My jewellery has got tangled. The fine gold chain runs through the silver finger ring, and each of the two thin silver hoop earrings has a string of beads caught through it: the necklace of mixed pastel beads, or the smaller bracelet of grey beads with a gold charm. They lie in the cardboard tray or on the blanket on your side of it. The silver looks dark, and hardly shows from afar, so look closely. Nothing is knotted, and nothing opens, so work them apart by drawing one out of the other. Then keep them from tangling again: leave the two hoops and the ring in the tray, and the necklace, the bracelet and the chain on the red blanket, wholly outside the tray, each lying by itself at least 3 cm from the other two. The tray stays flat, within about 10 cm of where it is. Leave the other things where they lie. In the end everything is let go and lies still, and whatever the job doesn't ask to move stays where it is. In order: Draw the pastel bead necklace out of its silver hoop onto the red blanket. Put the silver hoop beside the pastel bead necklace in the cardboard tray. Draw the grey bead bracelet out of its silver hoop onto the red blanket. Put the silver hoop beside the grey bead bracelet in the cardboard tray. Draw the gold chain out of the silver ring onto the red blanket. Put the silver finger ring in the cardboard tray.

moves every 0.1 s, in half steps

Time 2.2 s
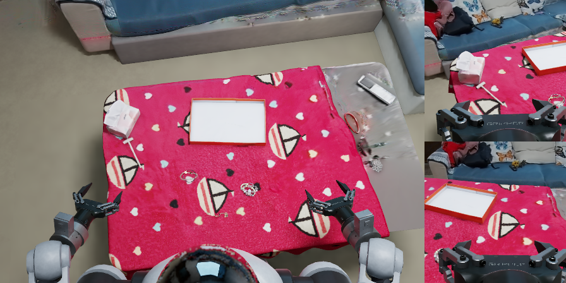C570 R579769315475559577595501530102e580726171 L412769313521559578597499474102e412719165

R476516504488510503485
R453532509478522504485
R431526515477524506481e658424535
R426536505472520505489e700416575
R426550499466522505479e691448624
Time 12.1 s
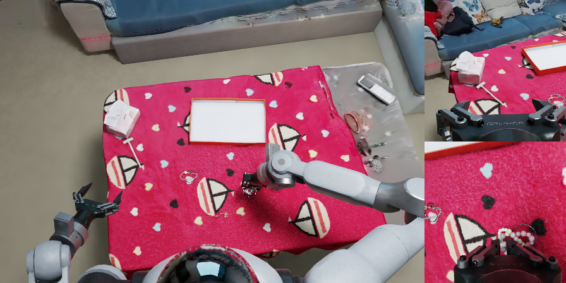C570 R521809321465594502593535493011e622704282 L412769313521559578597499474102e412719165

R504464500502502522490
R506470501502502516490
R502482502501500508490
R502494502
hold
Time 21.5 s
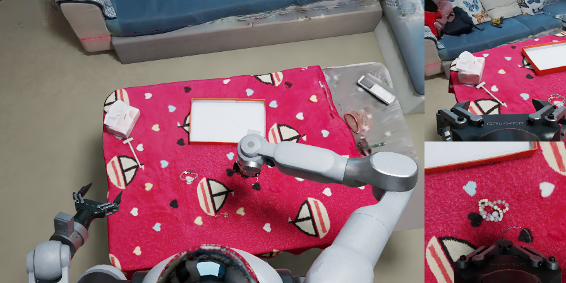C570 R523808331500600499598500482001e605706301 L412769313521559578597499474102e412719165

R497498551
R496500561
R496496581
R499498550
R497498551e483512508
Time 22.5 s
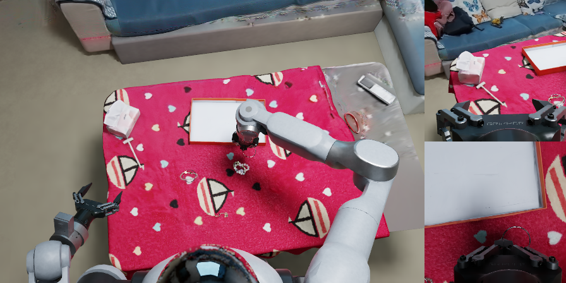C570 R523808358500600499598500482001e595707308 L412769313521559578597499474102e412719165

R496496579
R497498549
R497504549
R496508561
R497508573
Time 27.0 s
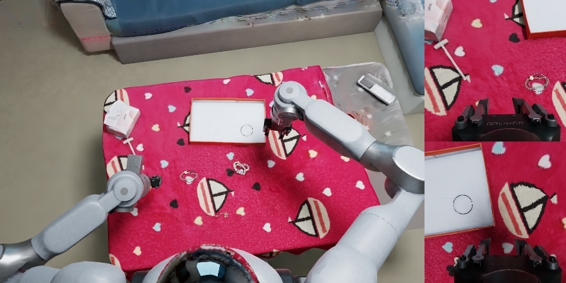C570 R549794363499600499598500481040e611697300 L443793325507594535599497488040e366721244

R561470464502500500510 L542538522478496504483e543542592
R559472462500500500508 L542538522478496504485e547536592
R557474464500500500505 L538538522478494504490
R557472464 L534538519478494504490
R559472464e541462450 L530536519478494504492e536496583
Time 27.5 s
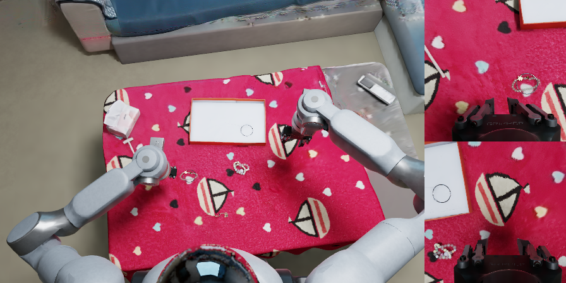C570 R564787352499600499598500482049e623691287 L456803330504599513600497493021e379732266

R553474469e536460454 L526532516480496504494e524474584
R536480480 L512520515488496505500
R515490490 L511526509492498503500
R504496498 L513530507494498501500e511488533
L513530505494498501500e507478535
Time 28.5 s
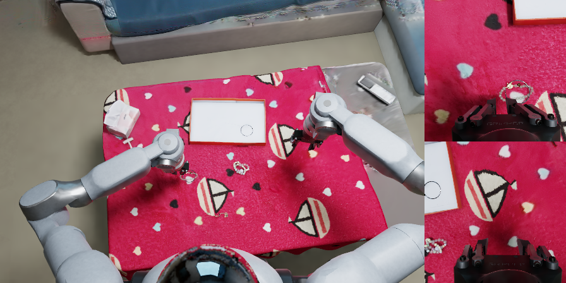C570 R570784349500600500598500482049e627683282 L463813333501600502600499495017e386724285

L500512502
Re497478506 L504512502498500500500e505476526
Re497478506 L504510502e501466530
L494504505
L496502500
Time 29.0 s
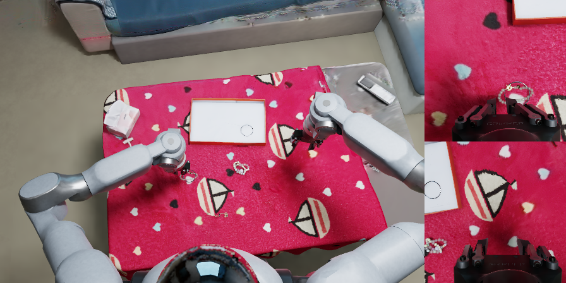C570 R570784349500600500598500482049e627681283 L464815334501600501600499495017e386720289

hold
hold
hold
hold
hold
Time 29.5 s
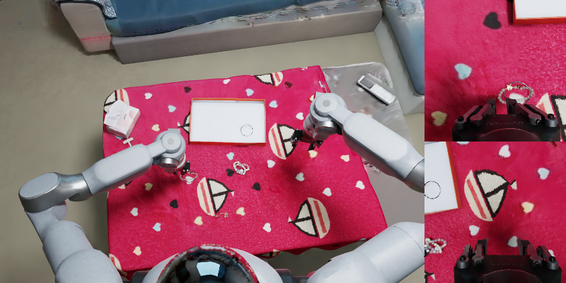C570 R570784349500600500598500482049e627680283 L463815334501600501600499495017e386720289

hold
L497508494498488500500
L495514490498476500500
L495524490500484500500
L500530496e501484514
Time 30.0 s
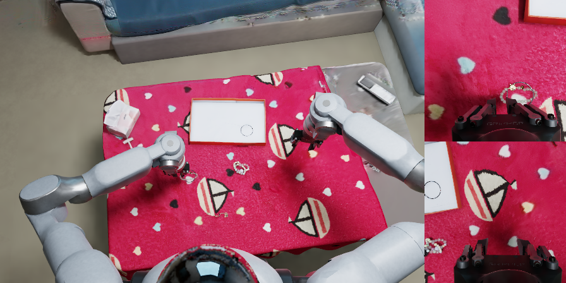C570 R570784349500600500598500482049e626680283 L463819332501600500600499506017e386721288

L500526498e502476522
L494518503
L500512502
L502508500
L504506498500500500493e504482516
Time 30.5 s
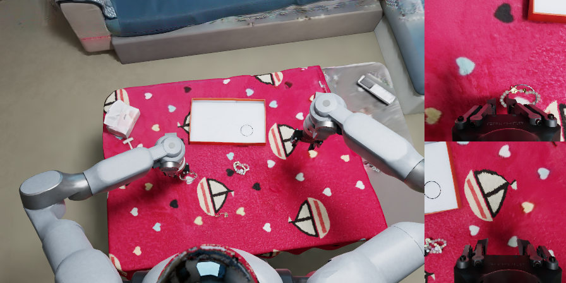C570 R570784349500600500598500482049e626680283 L462822333501600501600499507016e386718291

L504504498500500500493e504478520
L500504498498502500486
L500504498498502500489
L500504498500500502493
L500504498500500500493
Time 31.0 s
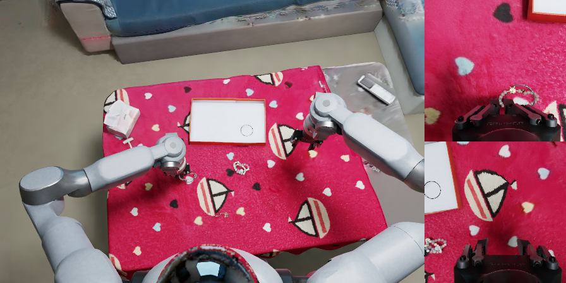C570 R570784349500600500598500482049e626680283 L463823333500600500600500507008e386715293

L500486498500500500493
L500468498
L504452502e491466513
L507448505e491462513
L502436502
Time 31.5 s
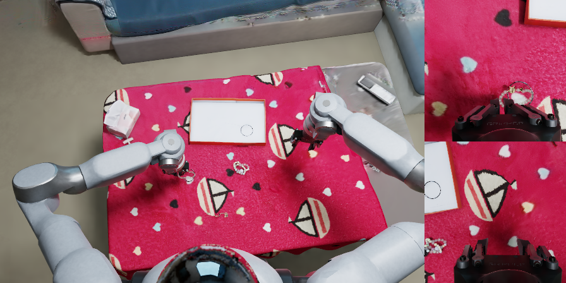C570 R570784349500600500598500482049e626680283 L462814332500600500600500507008e384711294

L502424498
L507446505
L509478505
L504498498
L502498500
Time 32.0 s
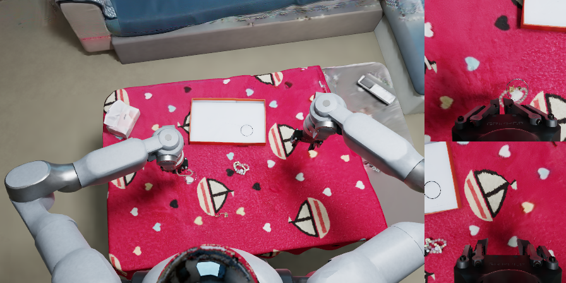C570 R570784349500600500598500482049e626680283 L462806333500600500600500507008e383707294

hold
hold
hold
hold
hold
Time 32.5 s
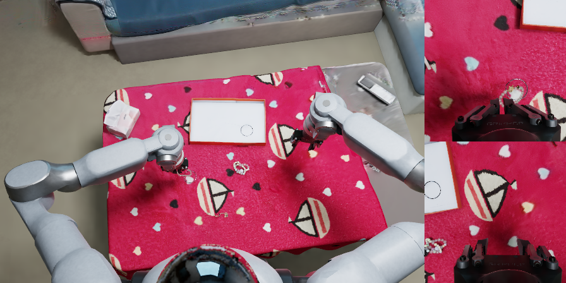C570 R570784349500600500598500482049e626680283 L462806333500600500600500507008e383707294

hold
hold
hold
hold
hold
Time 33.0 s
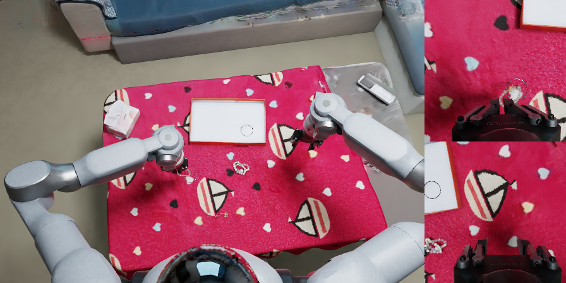C570 R570784349500600500598500482049e626680283 L462806333500600500600500507008e383707294

hold
hold
hold
hold
hold
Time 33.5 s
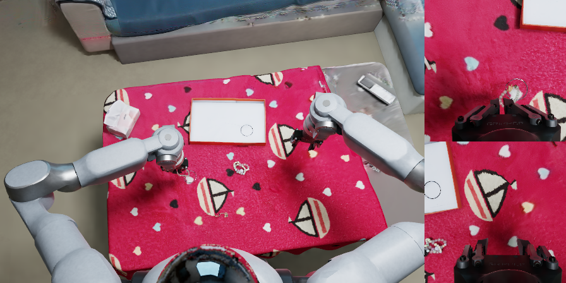C570 R570784349500600500598500482049e626680283 L462806333500600500600500507008e383707294

hold
hold
hold
hold
hold
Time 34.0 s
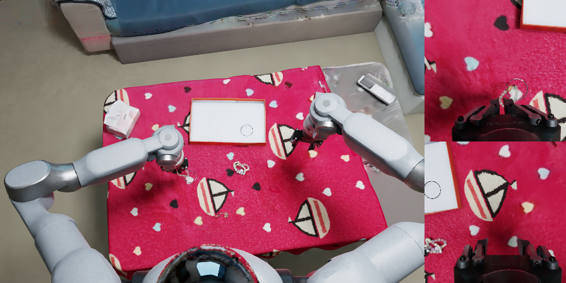C570 R570784349500600500598500482049e626680283 L462806333500600500600500507008e383707294

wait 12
L472490497
L443482495
L440480500
L460514500
L466544501
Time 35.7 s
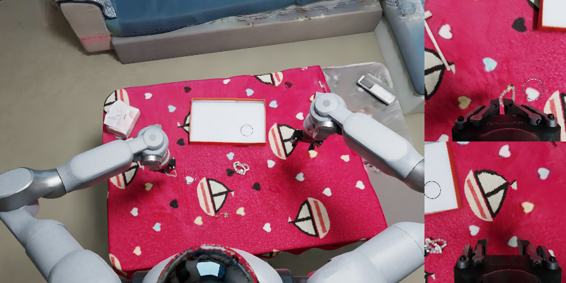C570 R570784349500600500598500482049e626680283 L452806332501600501600499506008e376703288

L465554493e493498491
L468546497e496496496
L474538505
L478534502
L482530498
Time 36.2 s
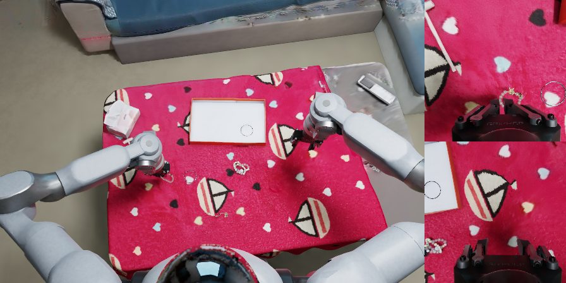C570 R570784349500600500598500482049e626680283 L446816332501600500600499506008e375704286

L486520499
L488516499
L490514499
L490514499e501490506
L490514499e503488508
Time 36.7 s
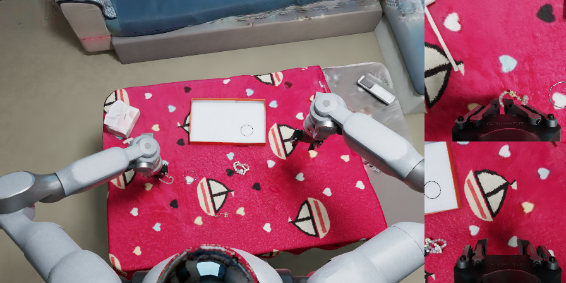C570 R570784349500600500598500482049e626680283 L444819331501600500600499506008e374704286

L490512503
L492512503
L494510503
L496508500500500500514
L498504500500500500512
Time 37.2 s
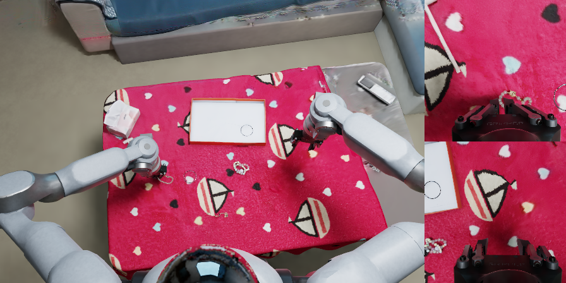C570 R570784349500600500598500482049e626680283 L443821331501600500600499506013e374703286

L498502500500500502510
hold
hold
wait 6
L516464500500508500494
L532428501500514500494
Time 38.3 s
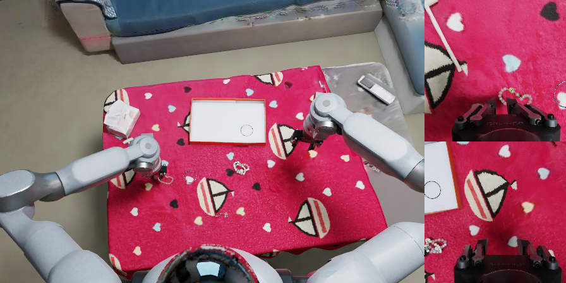C570 R570784349500600500598500482049e626680283 L443817331499600500600501504017e375703288

L563438504502518496500
L577472505502518496500
L574490497498516498500
L570494501500514500500
L569500503500514500500
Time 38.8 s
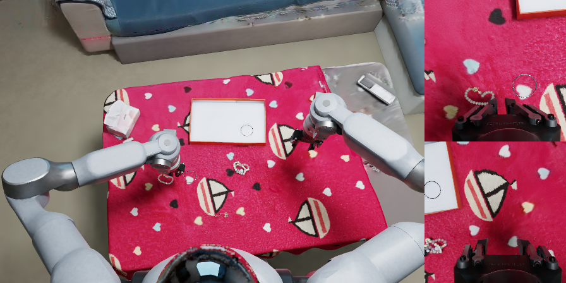C570 R570784349500600500598500482049e626680283 L459811331500600500600500491014e382703295

L564502502500514500500
L536502502500508500500
L528506501500504500500e525490526
L528510501500504500500e527488526
L530510501
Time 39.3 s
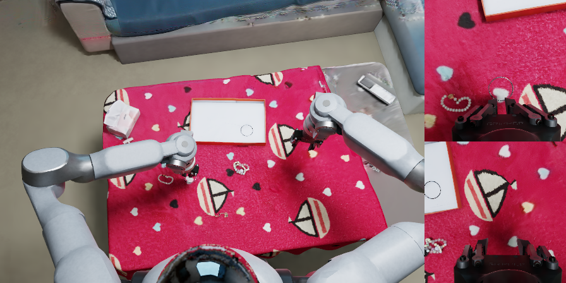C570 R570784349500600500598500482049e626680283 L472813331500600500598500483014e391704303

L520508504
L518508502500502500500
L516506500
L512506499e513490513
L510504499e513488513
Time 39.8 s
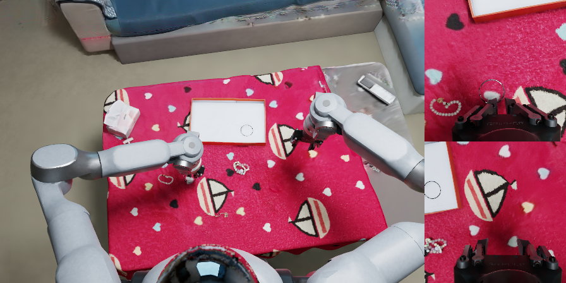C570 R570784349500600500598500482049e626680283 L476815331500600500598500482014e395705306

L510502503500502500500
L512502503
L510502501
L506502499
hold
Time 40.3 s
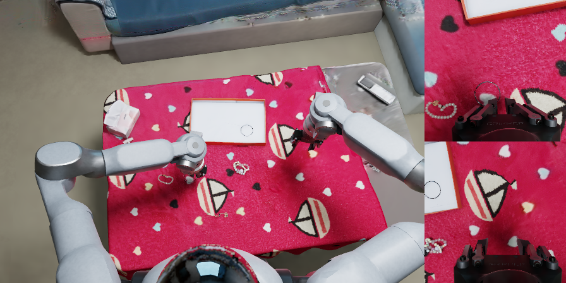C570 R570784349500600500598500482049e626680283 L478816331500600500598500481014e397704307

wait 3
L500512500
L500524502
L498526500
L498522500
L498518500
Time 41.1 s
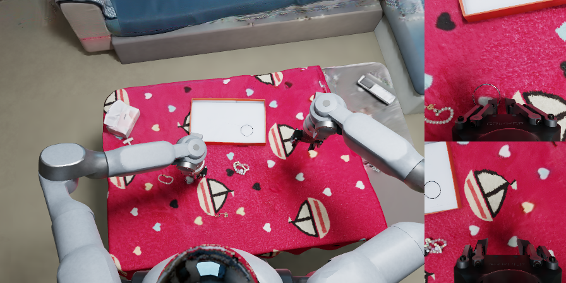C570 R570784349500600500598500482049e626680283 L478820332501600500598499481014e399707307

L498514500
L500508500e507490507
L500506500e507486509
hold
L498504500
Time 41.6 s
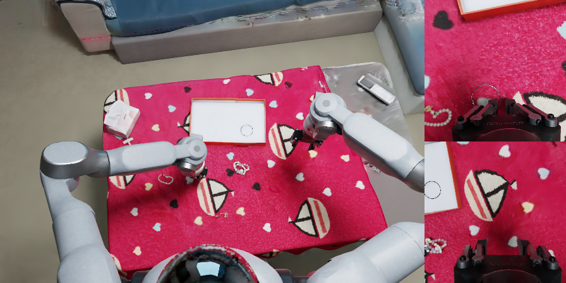C570 R570784349500600500598500482049e626680283 L478822331501600500598499480013e400706308

L498504500500500500487
L498506500500500500487
L496504500500500502494
L496502500e505492506
L496482500e496482504
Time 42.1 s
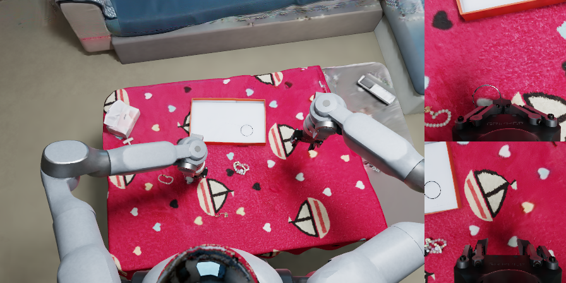C570 R570784349500600500598500482049e626680283 L478823331500600500598500480001e400704309

L496462500
L502448502
L504446504
L504446502
L504446504
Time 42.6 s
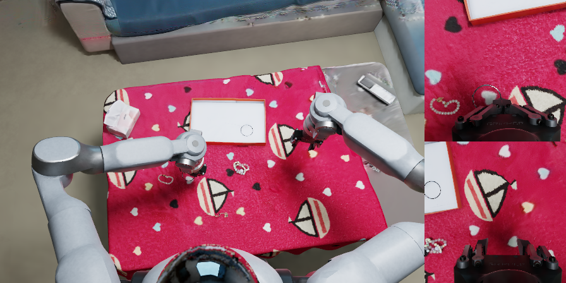C570 R570784349500600500598500482049e626680283 L478811331500600500598500481001e398699309

L504466502
L502486502
L500496500
L500496500
L500496500
L500496500
L500496502
hold
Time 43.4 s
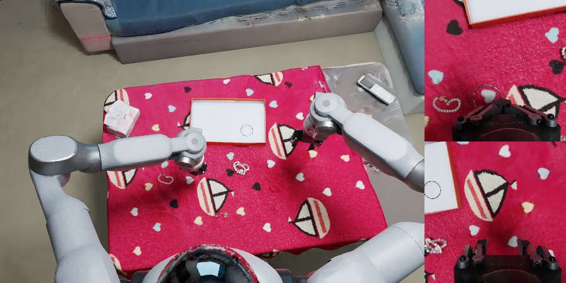C570 R570784349500600500598500482049e626680283 L478808332500600500598500480001e397697309

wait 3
L509500529500500498500
L518500557502500496500
L521498576502498496500
L519500576502500496500
L520500578501498494500
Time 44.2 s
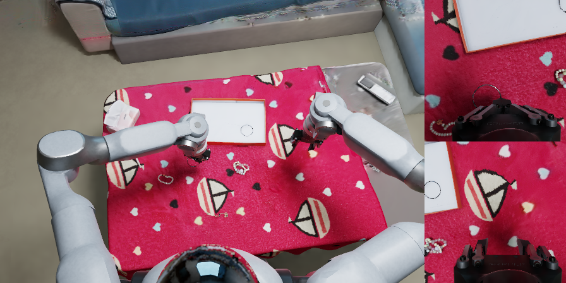C570 R570784349500600500598500482049e626680283 L483808345504600500598496479001e403697312

L518502577
L518500579502498496500
L519500576
L516500579502498496500
L519504576
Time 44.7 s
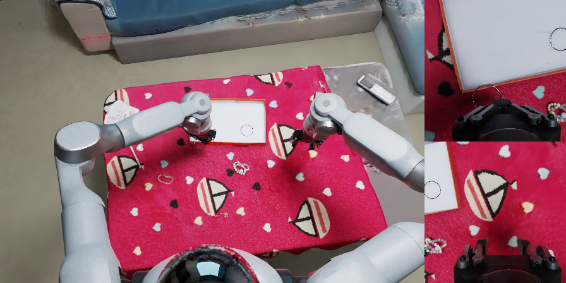C570 R570784349500600500598500482049e626680283 L489808363510600499597490480001e414695317

L510510579502498498500
L502512578504498500500
L483506556
L486520538e573468509
L500534524e583480506
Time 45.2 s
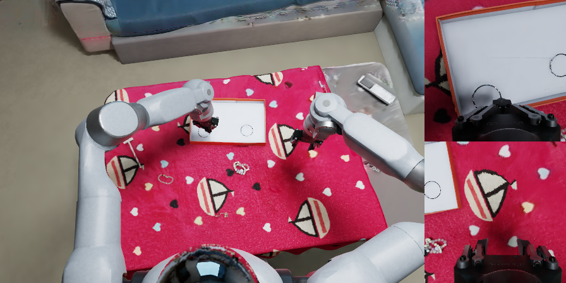C570 R570784349500600500598500482049e626680283 L492812374512599499597488481001e434678323

L497534528
L491526527
L499524514
L501516510
L501514506
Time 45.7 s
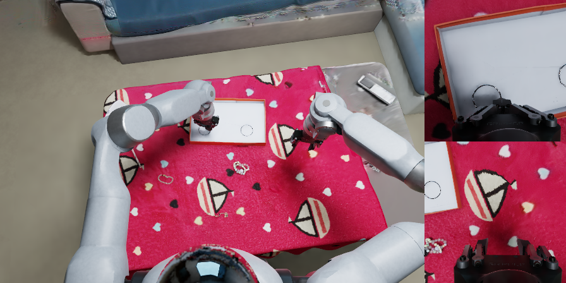C570 R570784349500600500598500482049e626680283 L492817378511599502598489481001e442681324

L500514504
L500516500
L500514500
L500514502
L502514502
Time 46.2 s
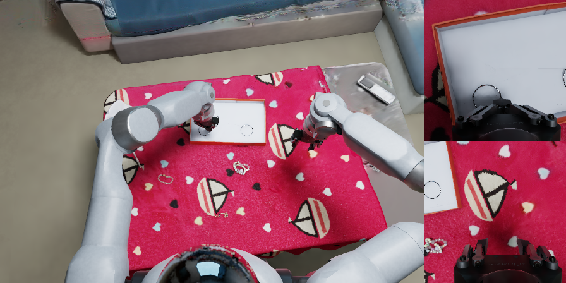C570 R570784349500600500598500482049e626680283 L492820379511599502598490481001e444683324

L500510500496502500514
L500504500496502500513
L500502500496502500510
hold
hold
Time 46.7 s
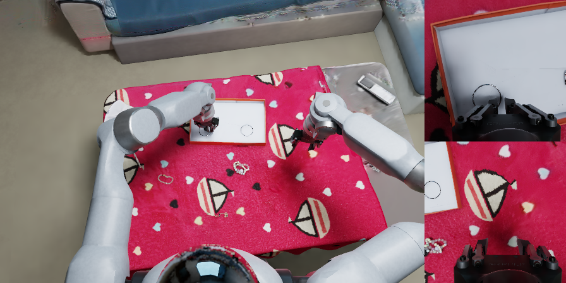C570 R570784349500600500598500482049e626680283 L492821379511599502598490481013e445682323

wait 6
L500454496502514498500
L501410492503528494500
L500412478506536495507
L496448454504538500507
L503480427500536500505e447470495
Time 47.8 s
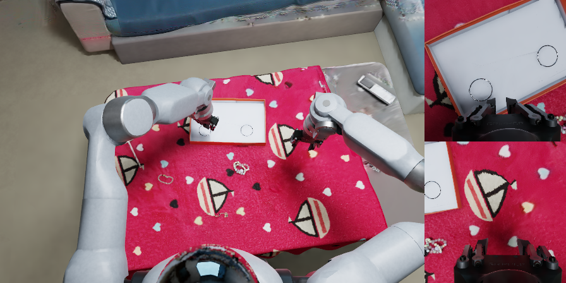C570 R570784349500600500598500482049e626680283 L492806374514599503588489454018e443665323

L501490432502536500500e443482497
L513496424502536498500
L514496420502536498500
L511498423504536500500
L505500423504536500500e475486494
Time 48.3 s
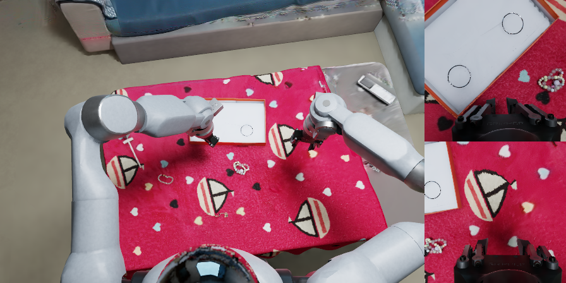C570 R570784349500600500598500482049e626680283 L494805357515599503568492427019e436660322

L506500421502538500500e474492497
L511500425502536500500
L517498426504536498500
L515500426504538500500
L513502422502538502500
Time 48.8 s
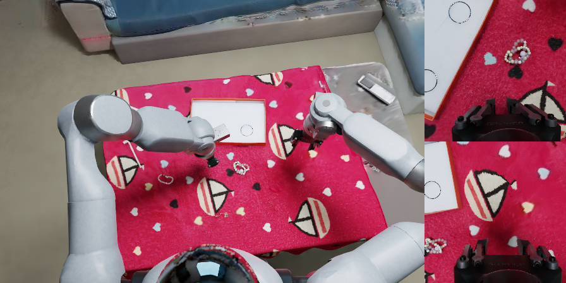C570 R570784349500600500598500482049e626680283 L496806341515599502543495410019e434657321

L515502422502536500500e492506501
L515504424502536500500e486514501
L519506422502536500500
L523504423504538500500
L523504425504538500500
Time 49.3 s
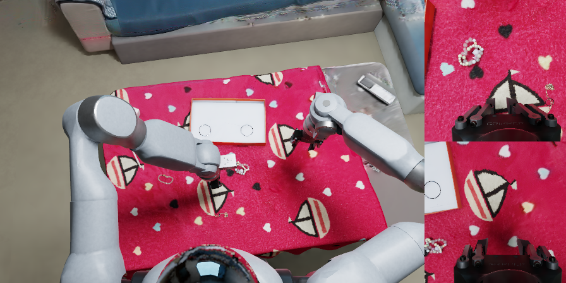C570 R570784349500600500598500482049e626680283 L500807323516599500511499401019e436658321

L519506430504536502500e507518505
L516508432504536502500e503526506
L521510430500534500500
L518510438500532500500
L512510455500524500500e508520503
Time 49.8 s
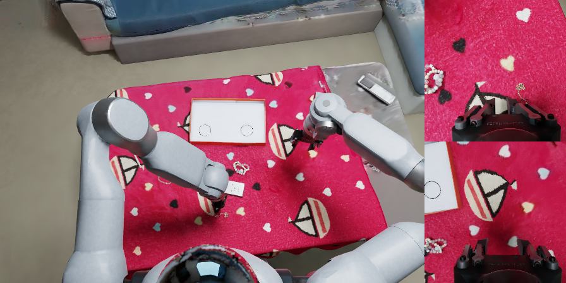C570 R570784349500600500598500482049e626680283 L505810306514599499477502403019e442661322

L505512465498516502500e498528504
L507512469498512502500
L510512477500512500500
L506510483500510500500
L503508486498506502500e498518502
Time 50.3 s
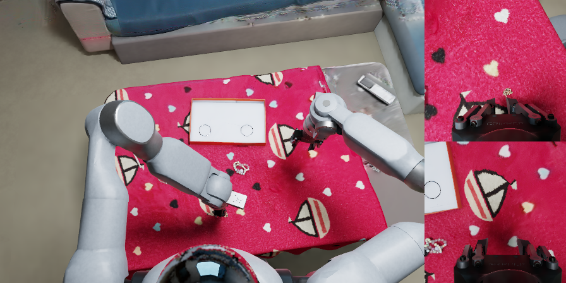C570 R570784349500600500598500482049e626680283 L506813300513599496467501406019e444666323

L503508490500506502500e494520503
L507504491
L505504493500504500500
L505504489498506500500
L503504492
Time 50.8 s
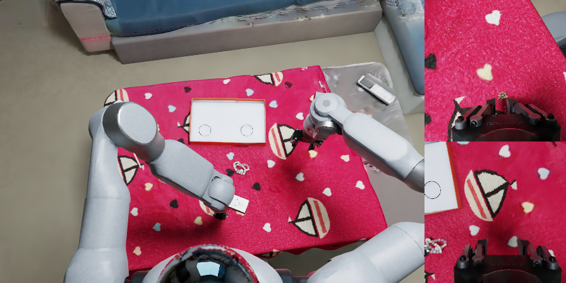C570 R570784349500600500598500482049e626680283 L507815297512599495463500407019e445669323

L502504498e494510501
L500502500e492508501
hold
L502496502
L502496502
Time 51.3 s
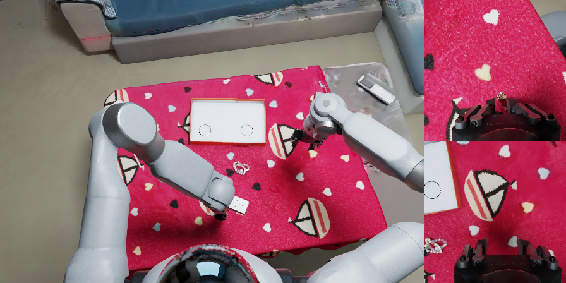C570 R570784349500600500598500482049e626680283 L507815297512599495462499407019e444670323

L502498502
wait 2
L498506500500518500500
L496512498500532500500
L494520503502520500500e500518502
L496522500
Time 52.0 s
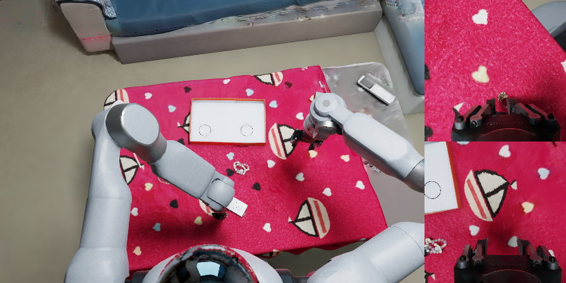C570 R570784349500600500598500482049e626680283 L507818297512599494449500414019e445671323

L498520496
L500516502
L498516502e488526501
L500510500e484524502
L500508500
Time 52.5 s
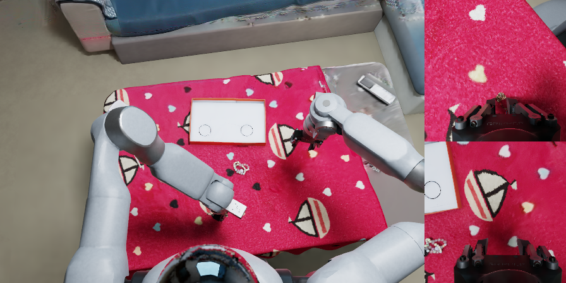C570 R570784349500600500598500482049e626680283 L506821296511599494449500414019e443676324

L502510502
L500512500
L498508500
L498504500
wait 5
L500502498500500500491
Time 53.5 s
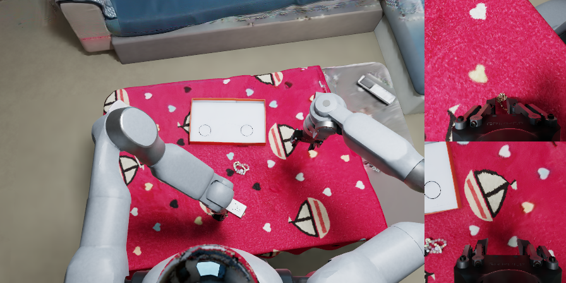C570 R570784349500600500598500482049e626680283 L506822297512599494450500414018e443677324

L500504498500500500491
L500504500500500500484
L500504502500500500488
L500502502500500502495
Le494508501
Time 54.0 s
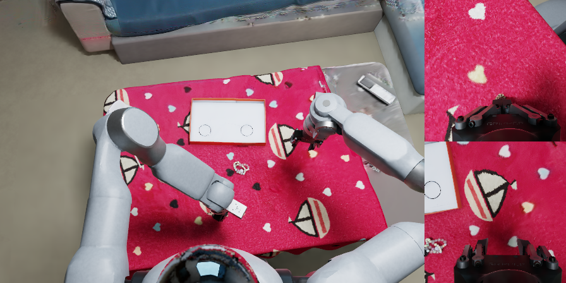C570 R570784349500600500598500482049e626680283 L506823296511599493449500414002e444678324

L500488502499500494500e470502501
L500476502499498486500
L498464498500498478499
L498460496499500470499
L487464493499500468499
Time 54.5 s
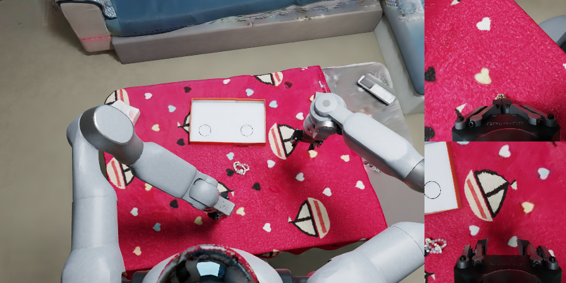C570 R570784349500600500598500482049e626680283 L507817297527596494450508414002e430675323

L485466493499500468499
L485468491499500466499e393504470
L485470495499500466499e392512464
L485478491497498466499
L487482495499498466499
